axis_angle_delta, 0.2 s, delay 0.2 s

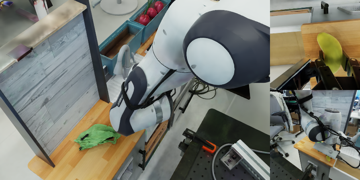R 576 -113 144, 14 -1 -99, 2 100 -1, 31. Camera 272 285 976, 37 -51 -78, -81 -59 0

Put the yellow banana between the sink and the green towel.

position: 1.2 0.1 -0.6; rotation: 0.27 -0.90 -0.34 1.5; gripper: 0.0
